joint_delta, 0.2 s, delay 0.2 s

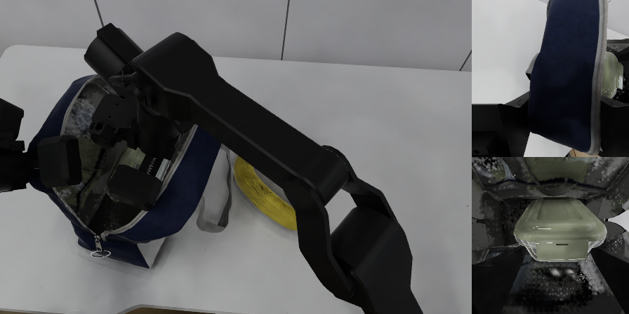R joints 51 133 134 -73 0 -24, 324 93 144, 19 24 -95, 96 -27 13, 82. L joints -7 63 50 -37 15 -15, 296 227 162, 58 -33 -75, -6 -93 36, 47. Camera -32 -49 673, 57 3 -82, 6 -100 0

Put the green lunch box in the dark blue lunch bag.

R503503489514507500461 L500500500499500501492
